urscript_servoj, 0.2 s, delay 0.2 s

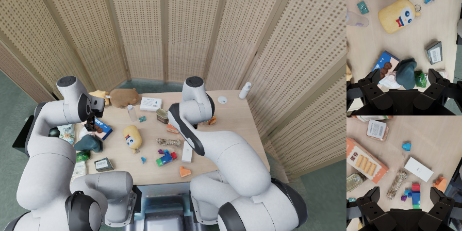R joints 12 -39 7 -153 4 115 38, 326 -139 305, 1 0 -100, -93 -38 -1, 85. L joints 6 -41 9 -152 7 112 56, 323 344 319, 1 1 -100, -100 1 -1, 85. Camera -150 -40 1165, 51 -2 -86, -2 -100 1
servoj([0.2071, -0.6723, 0.1178, -2.6626, 0.0726, 2.0057, 0.6663]) # right
rq_move(0) # right
servoj([0.1070, -0.7190, 0.1499, -2.6540, 0.1165, 1.9526, 0.9750]) # left
rq_move(0) # left

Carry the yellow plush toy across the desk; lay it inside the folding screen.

servoj([0.4116, -0.3905, 0.1858, -2.4942, 0.0915, 2.0972, 0.3276]) # right
servoj([0.1859, -0.6093, 0.3122, -2.5668, 0.2193, 1.9911, 1.1656]) # left
